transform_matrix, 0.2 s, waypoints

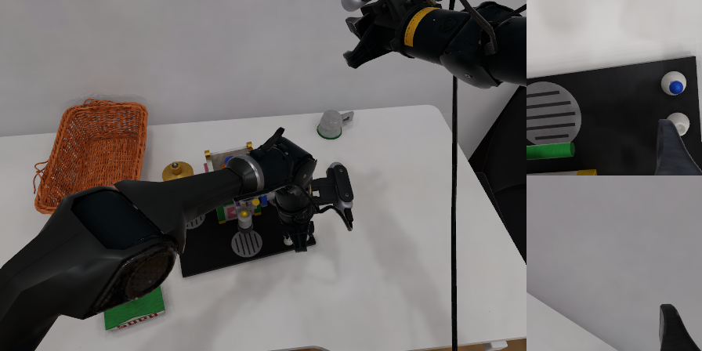R 511 -207 390, 89 25 -38, 40 -81 42, 20. L 354 -110 73, 14 -17 -97, -99 1 -15, 28. Camera 8 -5 695, 60 -7 -80, -11 -99 0
right matrix: 0.200 0.403 0.893 0.511 0.528 -0.812 0.248 -0.207 0.825 0.422 -0.375 0.390; gripper: 0.020
left matrix: -0.032 -0.989 0.145 0.354 -0.985 0.007 -0.172 -0.110 0.169 -0.148 -0.974 0.073; gripper: 0.028

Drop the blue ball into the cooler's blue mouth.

right matrix: 0.197 0.407 0.892 0.511 0.524 -0.813 0.254 -0.204 0.828 0.418 -0.373 0.391
left matrix: -0.031 -0.991 0.134 0.352 -0.986 0.008 -0.168 -0.110 0.165 -0.137 -0.977 0.069; gripper: 0.027
